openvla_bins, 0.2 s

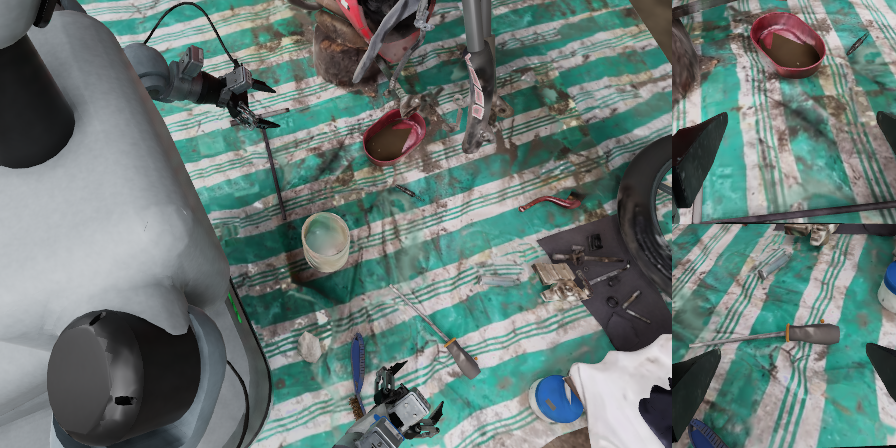R 162 292 879, 59 -25 77, 65 71 -26, 93. L -135 -263 1088, 80 9 60, 15 92 -35, 92. Camera 1150, 0 -37 -93

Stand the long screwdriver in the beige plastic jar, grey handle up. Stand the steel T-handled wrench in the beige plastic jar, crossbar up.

139 127 143 132 119 156 175 125 128 144 135 128 150 130
